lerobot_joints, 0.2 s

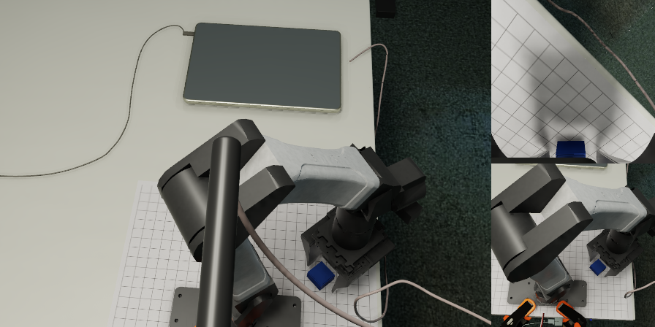R joints -57 78 38 -49 0 -11, 74 -132 17, 0 -1 -100, -73 -69 0, 55. Camera -320 -43 926, 55 5 -84, 9 -100 0
{"j1.pos": -57.3, "j2.pos": 78.1, "j3.pos": 38.1, "j4.pos": -49.5, "j5.pos": 0.4, "j6.pos": -10.8, "grip.pos": 74}

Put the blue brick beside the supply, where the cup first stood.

{"j1.pos": -57.0, "j2.pos": 79.0, "j3.pos": 37.6, "j4.pos": -49.3, "j5.pos": 0.3, "j6.pos": -10.8, "grip.pos": 17}
